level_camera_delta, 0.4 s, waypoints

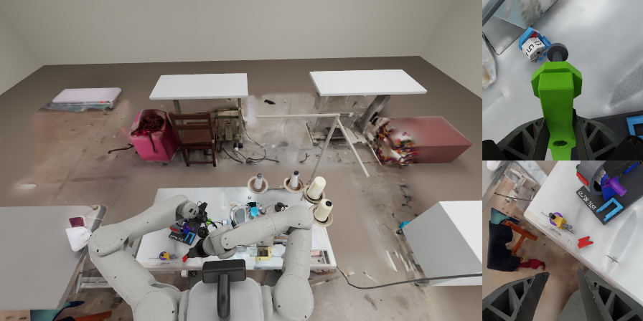R -230 940 289, -59 80 12, 71 45 54, 32. L -225 1072 498, 23 95 18, -53 28 -80, 20. Camera 1216, -2 75 66, 100 2 0

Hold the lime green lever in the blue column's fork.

R492502522508505500501 L467425478478435457487
